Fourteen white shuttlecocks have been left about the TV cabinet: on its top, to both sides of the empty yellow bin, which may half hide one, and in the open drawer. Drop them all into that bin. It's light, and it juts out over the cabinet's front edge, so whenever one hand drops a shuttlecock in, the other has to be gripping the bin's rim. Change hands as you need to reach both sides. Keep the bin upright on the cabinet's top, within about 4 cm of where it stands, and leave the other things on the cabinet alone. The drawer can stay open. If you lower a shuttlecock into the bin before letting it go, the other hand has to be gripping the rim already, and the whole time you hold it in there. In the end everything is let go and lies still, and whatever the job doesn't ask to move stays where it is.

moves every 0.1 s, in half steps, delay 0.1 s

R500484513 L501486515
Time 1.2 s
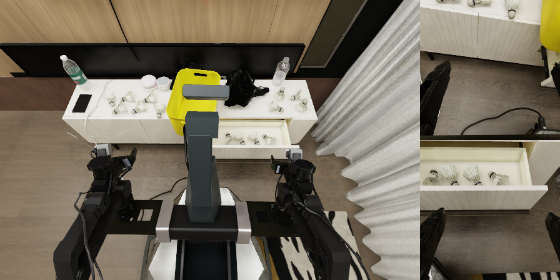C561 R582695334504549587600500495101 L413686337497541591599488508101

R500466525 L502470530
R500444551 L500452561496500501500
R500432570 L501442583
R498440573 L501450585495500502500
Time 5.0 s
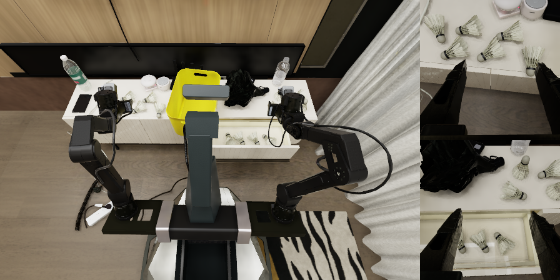C561 R573672388504550587600501495057 L406680397492554584599499510059

R406518508478488507493 L536542531482508496495
R408516511477490505500 L534544531484508499500
R409514513478492503500 L535546529484508499500
R411514514478492503500 L533546526482508498500
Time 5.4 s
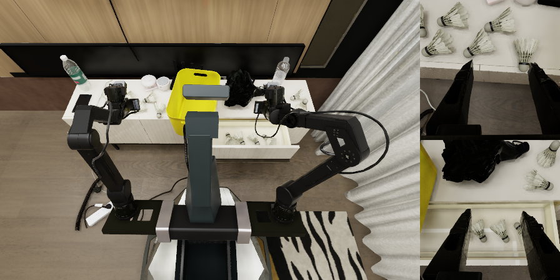C561 R558673390500561579600505497050 L412688403497562578600499505055

R411514514477492500500 L533546526484508499500
R413512515477494499500 L533546526485508501500
R413512515477496499500 L532548524485508501500
R413514515480498497500 L531550521485508501500
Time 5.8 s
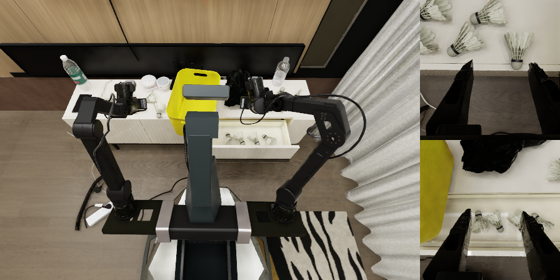C561 R545674392498570571600506497050 L417696408500569572600499501055

R413514515480498495500 L531552521485508501500
R420514513482498496500 L528548518485508501500
R427516511486500497500 L525544515487506502500
R434516509488502498500 L521538513491506501500
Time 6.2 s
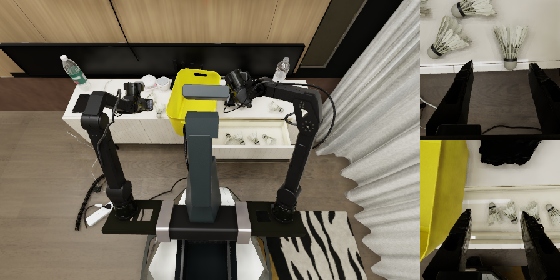C561 R531675395499578563600506494050 L422705412503576565600499496055

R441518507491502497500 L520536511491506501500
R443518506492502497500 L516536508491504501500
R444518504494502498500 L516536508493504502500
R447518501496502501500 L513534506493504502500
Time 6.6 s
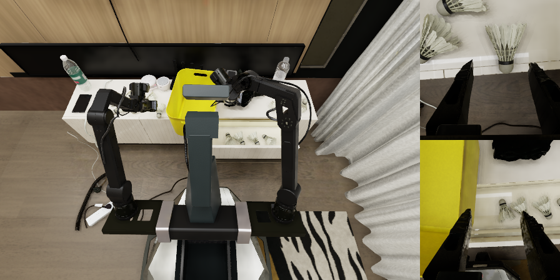C561 R520676397502581559599505490050 L426712415505579561600500492055

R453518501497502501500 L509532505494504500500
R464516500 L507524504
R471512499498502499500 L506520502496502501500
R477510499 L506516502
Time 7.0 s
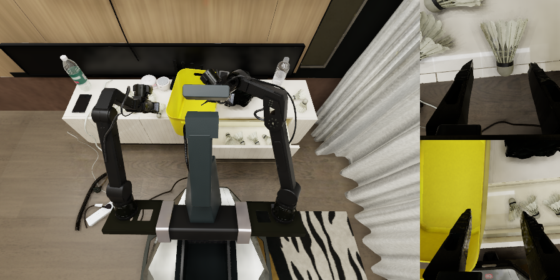C561 R514678397502581558599507488050 L427717416505581559600500491055

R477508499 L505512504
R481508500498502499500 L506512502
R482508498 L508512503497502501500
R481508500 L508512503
